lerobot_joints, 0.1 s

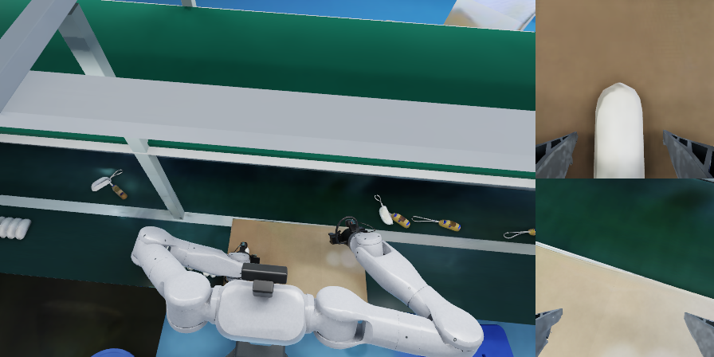R joints -44 12 19 -132 96 30 -18, 350 -288 216, 53 16 -83, 30 -96 0, 82. L joints 34 -45 25 -123 -108 -13 71, 263 99 29, 42 0 -91, 0 -100 0, 59. Camera -104 -5 1395, 50 2 -87, 9 -100 2
{"right_j1.pos": -44.4, "right_j2.pos": 11.9, "right_j3.pos": 18.8, "right_j4.pos": -132.1, "right_j5.pos": 95.6, "right_j6.pos": 29.8, "right_j7.pos": -17.7, "right_grip.pos": 100, "left_j1.pos": 34.2, "left_j2.pos": -44.9, "left_j3.pos": 24.7, "left_j4.pos": -122.6, "left_j5.pos": -107.6, "left_j6.pos": -12.7, "left_j7.pos": 70.9, "left_grip.pos": 71}

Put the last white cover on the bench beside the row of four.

{"right_j1.pos": -44.4, "right_j2.pos": 11.9, "right_j3.pos": 18.8, "right_j4.pos": -132.1, "right_j5.pos": 95.6, "right_j6.pos": 29.8, "right_j7.pos": -17.7, "right_grip.pos": 100, "left_j1.pos": 34.1, "left_j2.pos": -44.8, "left_j3.pos": 24.8, "left_j4.pos": -122.6, "left_j5.pos": -107.5, "left_j6.pos": -12.6, "left_j7.pos": 70.7, "left_grip.pos": 65}
